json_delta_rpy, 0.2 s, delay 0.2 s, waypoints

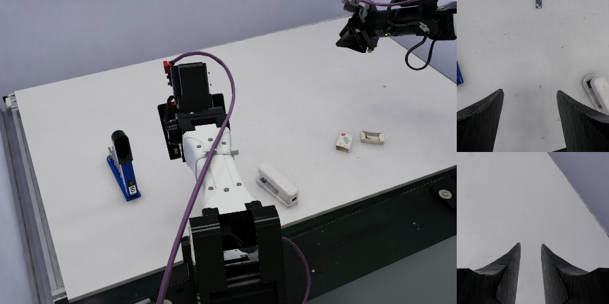R 374 -188 202, 80 48 -37, 60 -65 46, 25. L 232 236 144, 75 -26 -61, -25 -96 10, 61. Camera -425 479 755, 67 -31 -67, -42 -91 0

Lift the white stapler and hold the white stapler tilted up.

{"right": {"rotation": {"roll": 0.1, "pitch": 0.3, "yaw": -0.1}}, "left": {"position": {"x": -15.8, "y": -80.9, "z": -20.0}, "rotation": {"roll": 0.8, "pitch": 29.9, "yaw": 16.5}, "grip": 0.66}}
